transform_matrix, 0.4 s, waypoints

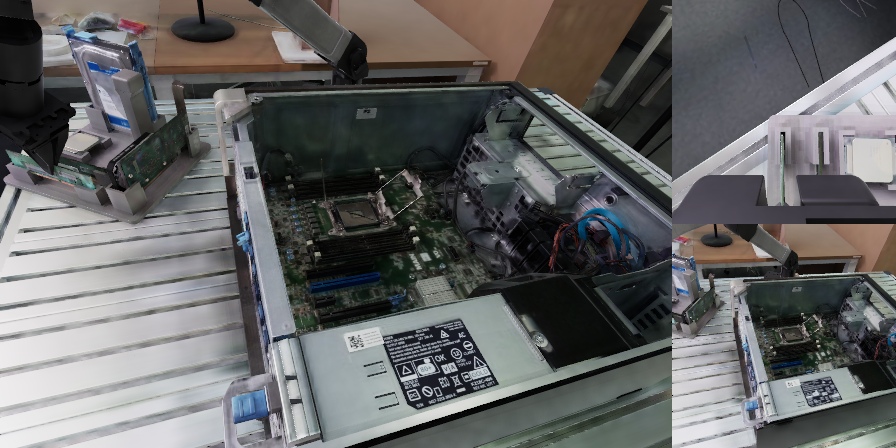R 428 -311 49, -1 -45 -89, -100 1 0, 0. Camera 723 143 398, -69 -11 -71, -27 96 11
matrix: -0.008 -1.000 -0.007 0.428 -0.891 0.011 -0.453 -0.311 0.453 0.003 -0.891 0.049; gripper: 0.000

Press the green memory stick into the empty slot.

matrix: -0.014 -1.000 -0.015 0.428 -0.887 0.019 -0.461 -0.311 0.461 0.007 -0.887 0.082
